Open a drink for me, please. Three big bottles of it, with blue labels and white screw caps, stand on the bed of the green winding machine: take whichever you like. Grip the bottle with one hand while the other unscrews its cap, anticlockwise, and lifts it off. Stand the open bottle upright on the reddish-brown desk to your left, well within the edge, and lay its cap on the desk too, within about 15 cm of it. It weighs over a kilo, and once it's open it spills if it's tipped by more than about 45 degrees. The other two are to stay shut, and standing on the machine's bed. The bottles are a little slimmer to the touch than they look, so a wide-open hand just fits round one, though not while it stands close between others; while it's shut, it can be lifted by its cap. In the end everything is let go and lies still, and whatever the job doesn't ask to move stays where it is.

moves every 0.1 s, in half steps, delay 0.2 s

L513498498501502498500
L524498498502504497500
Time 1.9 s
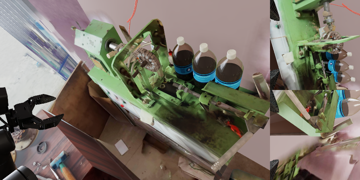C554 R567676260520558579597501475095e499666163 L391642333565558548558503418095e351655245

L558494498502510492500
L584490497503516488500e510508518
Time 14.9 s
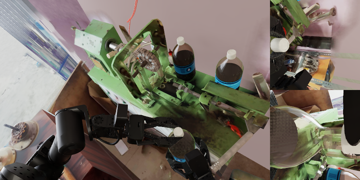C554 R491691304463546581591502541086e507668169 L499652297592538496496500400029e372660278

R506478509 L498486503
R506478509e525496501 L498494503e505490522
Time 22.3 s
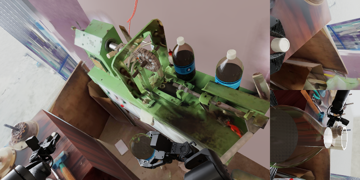C554 R446703304414544527530501595086e528663205 L292747349476553582596500528029e359661250

L502506497
L502506497
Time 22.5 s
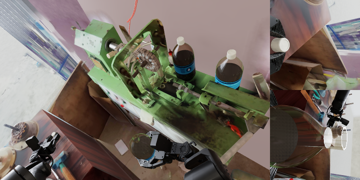C554 R446703304414544527530501595086e528663205 L292747349476552582596500528029e359661250

L502506497
L501506498
L501506498
L502506497
L502506497
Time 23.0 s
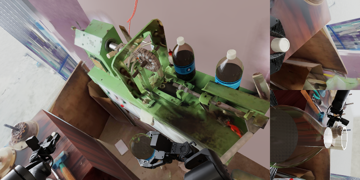C554 R446703304414544527530501595086e528663205 L292747349476552582596499528029e359661251

L502506497
L502504497497500501521
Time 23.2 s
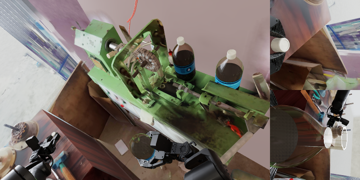C554 R446703304414544527530501595086e528663205 L292747349476552582596499528029e359661251

L502504497497500501521
L503504495500500500518
L499502495500500500508
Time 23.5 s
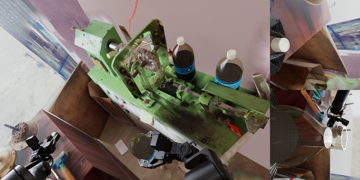C554 R446703304414544527530501595086e528663205 L292747349476553581596500528036e359661250

L500488493
L501472491
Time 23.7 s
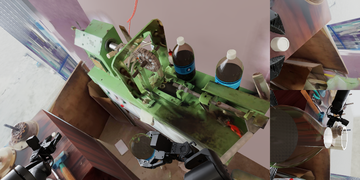C554 R446703304414544527530501595086e528663205 L292747349476553581596500528047e359661250

L508438484502502501500
L516410477502506501500
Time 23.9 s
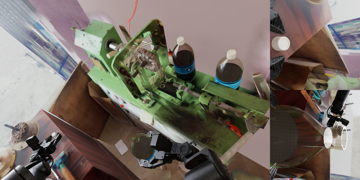C554 R446703304414544527530501595086e528663205 L293747348477554581596500528048e359661247

L547394477502520504500
L575392478502532504500
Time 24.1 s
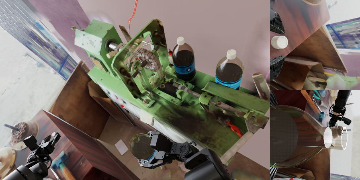C554 R446703304414544527530501595086e528663205 L294743347477554581596499528048e359661242

L603408481502542501500
L615420484502550501500
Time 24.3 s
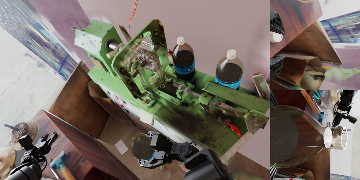C554 R446703304414544527530501595086e528663205 L301730345485553583598499519048e358658229

L625430487502552501500e464444448
L627432488502552501500e458440461
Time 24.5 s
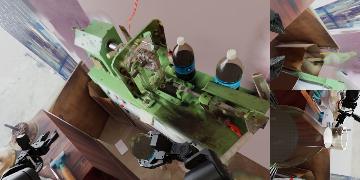C554 R446703304414544527530501595086e528663205 L309723344494553585600499508048e357655223

L628434487501554503500
L628432487502554501500
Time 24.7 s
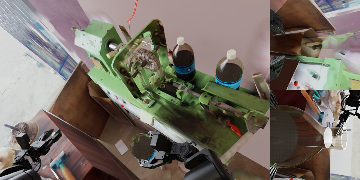C554 R446703304414544527530501595086e528663205 L325714342514552584599498485048e354648217

L628434482502552501500
L630434479502550501500
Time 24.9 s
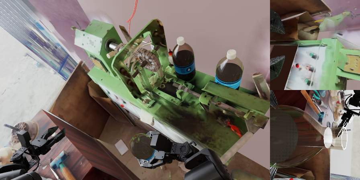C554 R446703304414544527530501595086e528663205 L338708341530551580594498466048e350643214

L632438473502548501500
L631438470502546501500
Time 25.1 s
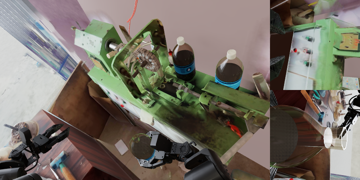C554 R446703304414544527530501595086e528663205 L351701339544551574586499449048e347639213

L631440463502544501500
L631442458502544501500
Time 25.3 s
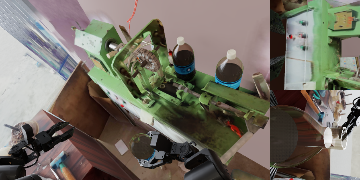C554 R446703304414544527530501595086e528663205 L364695336556551566577499436048e345636213

L630446453500542500500
L629446450501540498500
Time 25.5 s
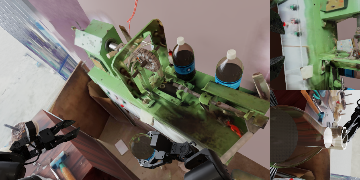C554 R446703304414544527530501595086e528663205 L377689333565551557566500425048e342632213

L629448443501538498505
L628452440500536500505
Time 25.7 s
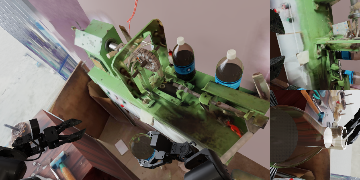C554 R446703304414544527530501595086e528663205 L390684328572551547555500416048e340630214

L627452437500536500505
L628450436500538500500
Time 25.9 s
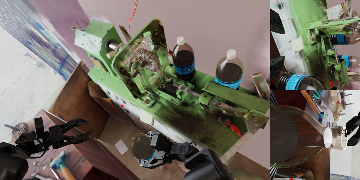C554 R446703304414544527530501595086e528663205 L400680324577550540546500411049e339628214

L627450434501536498500
L628450436503536499500e484514561
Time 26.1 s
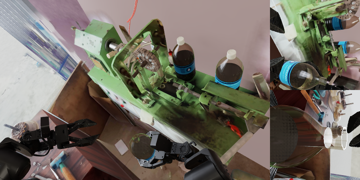C554 R446703304414544527530501595086e528663205 L412676318581550530535499406052e337626217

L625464445503532499500e487526579
L625472457504528498500
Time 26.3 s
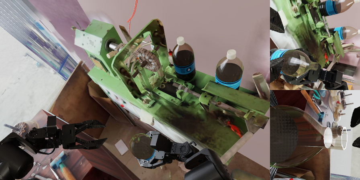C554 R446703304414544527530501595086e528663205 L428670310584551517520499402053e334626223

L609500471501518498496
L595518483501510498500
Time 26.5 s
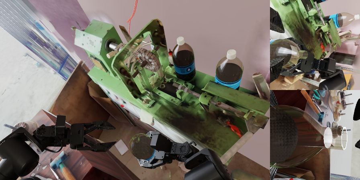C554 R446703304414544527530501595086e528663205 L440668305586551509511499401053e333628231

L567520490501506498495
L544514494
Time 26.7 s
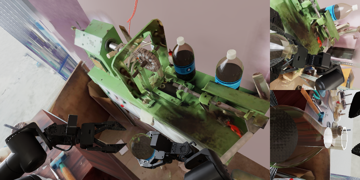C554 R446703304414544527530501595086e528663205 L450669303586551505506500400052e333631241

L520508498500502500460
L507502500500500500460
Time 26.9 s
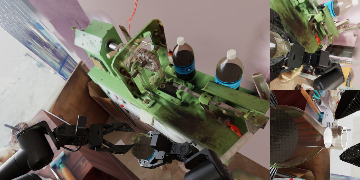C554 R446703304414544527530501595086e528663205 L456671302586550504505500400050e333633247

L502498501500500500460
L501496505501500498476
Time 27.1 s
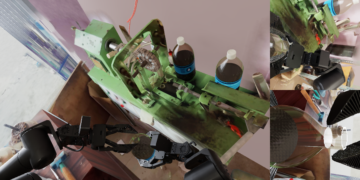C554 R446703304414544527530501595086e528663205 L457671302586550503504499400033e334633249

L501496505501500498476
L501498505503500499476
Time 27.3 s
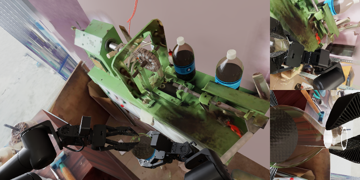C554 R446703304414544527531500595086e528663205 L457672301586550503504499400025e334633249

L500498504
L500498504
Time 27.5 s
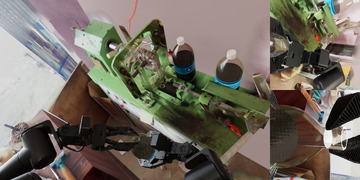C554 R446703304414544527531500595086e528663205 L458672301586550502503499400025e334633249

L500498504
L500498504
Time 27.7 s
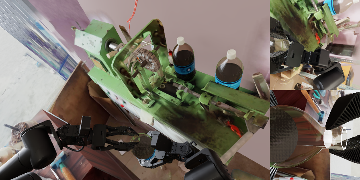C554 R446703304415544527531500595086e528663205 L458671301586550502503499400025e334633249

L500498504
L500498504
L500498504
L500498504
R498500499500500500514 L500498504
R498500499500500500510 L500498504
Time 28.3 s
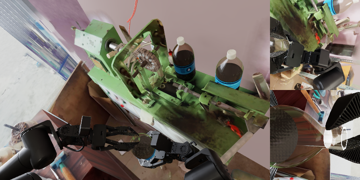C554 R446703304415544527531500595086e528663205 L458671301587550502503499400025e334633249

R499500497500500500508 L500498504
R504510498498500499505 L501496503
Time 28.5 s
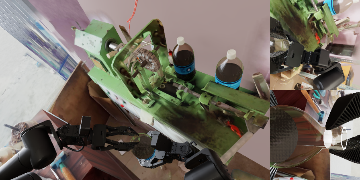C554 R446702304414543527530500595088e528663205 L458672301586550503503499400025e334633249

R513518494 L496492502
R520518494495502497500 L488490504
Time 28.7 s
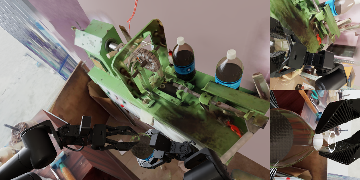C554 R445700304414542527530499595094e528663205 L457672302586551503504499400025e334633249

R537516490496504495500 L464490513
R551516486496504495500 L446488519
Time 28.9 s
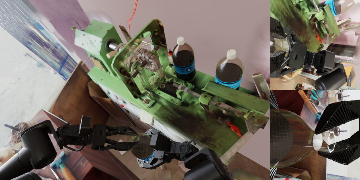C554 R445700304413541527529499596094e528663205 L456672302586551503504499400025e333633248

R566516480493504496500 L422488528501496498490
R575514478493504496500 L407486530498494499490
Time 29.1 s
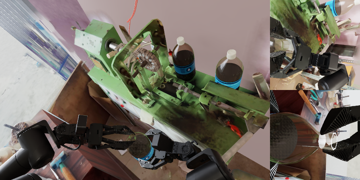C554 R448699303413541527529498596094e530663203 L452672304586551503503500400025e333632245

R570514482496504495500 L390488538500488500490
R562516484496504495500 L382490543501482498490
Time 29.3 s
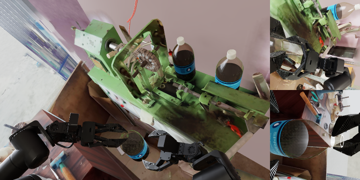C554 R453698301413541527529499596094e533662201 L444671307586551504505499400025e332630239

R543518487496504495500 L378490543501478498490
R534520490496504495500 L375492543500478500490
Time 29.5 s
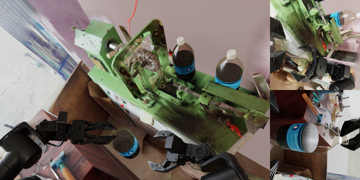C554 R459697300413542527529499596094e535660199 L432670311586551508509499400025e333628232

R520522494495502497500 L376488542501478498490
R516524496495502497500 L376488542501476498490e520512463
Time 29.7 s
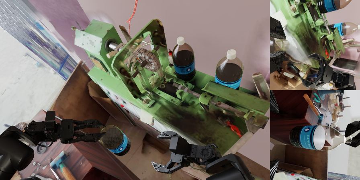C554 R462696299413542527529498596094e537660197 L419670315585551515517499402025e334627226

R513524498495504497500 L375490536501472498490e522516464
R513522498495504497500 L374490538502470497490
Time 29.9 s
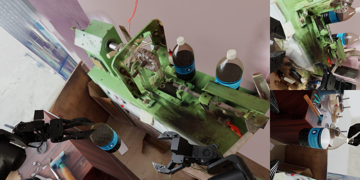C554 R462696298413542527529498596094e537659197 L406670319583551521525499403025e335627222

R513522498495504497500 L372488530502470497490
R513524498493504496500 L372490522502468497490
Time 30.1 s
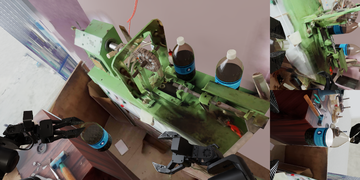C554 R462696298413542527529498596094e537659197 L397670322581552527533499405025e337628219

R510520499495502497500 L371492515503464499490
R505510499 L370492510501462498490
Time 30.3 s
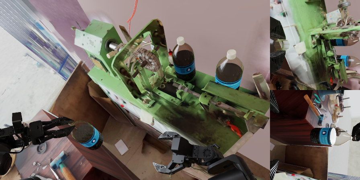C554 R463697298414542527530499596094e537659197 L380670326577551539545499411025e339628215

R503504499 L370492502501458498490
L367496499501456498490e527510467
